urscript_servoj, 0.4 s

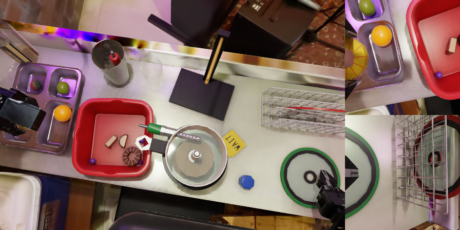R joints -14 -101 91 -128 -71 -30 -32, 247 -400 68, 72 1 -69, 2 -100 0, 0. L joints 75 71 57 -130 -12 13 -80, 258 432 155, -4 -3 -100, -98 20 4, 62. Camera 183 25 802, 22 4 -97, 17 -99 0
servoj([-0.2414, -1.7591, 1.5924, -2.2409, -1.2402, -0.5216, -0.5658]) # right
rq_move(255) # right
servoj([1.3040, 1.2403, 0.9954, -2.2772, -0.2132, 0.2231, -1.3975]) # left
rq_move(108) # left

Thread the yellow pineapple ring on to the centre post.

servoj([1.2610, 1.4270, 1.0042, -2.4896, -0.1087, 0.2378, -1.4460]) # left
rq_move(115) # left
